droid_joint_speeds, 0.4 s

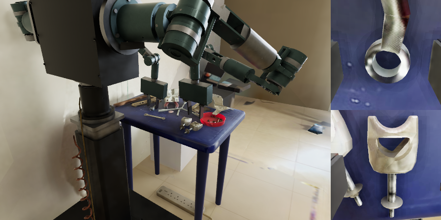R joints -39 59 25 -109 53 101 73, 369 -230 84, 11 -1 -99, -12 -99 0, 56. L joints -11 100 43 -79 -108 57 -86, 446 90 28, 5 14 -99, 12 -98 -13, 49. Camera -451 -650 488, 75 54 -39, 58 -81 0

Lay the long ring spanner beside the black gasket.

[0.00, 0.00, 0.00, 0.00, 0.00, 0.00, 0.00, 0.30, 0.07, -0.02, -0.02, 0.03, 0.06, 0.02, -0.01, 0.39]
